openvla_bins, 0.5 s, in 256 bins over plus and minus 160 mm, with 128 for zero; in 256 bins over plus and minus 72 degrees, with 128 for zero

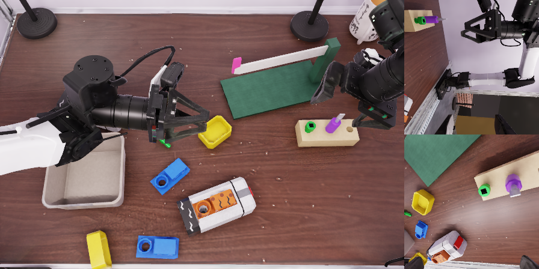R 259 -48 616, -31 35 88, 88 45 14, 94. L -2 -24 556, 99 11 5, 9 -40 -91, 40. Camera 723, 0 -43 -90

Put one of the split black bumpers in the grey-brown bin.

54 210 151 81 136 174 255 128 128 128 128 128 128 109
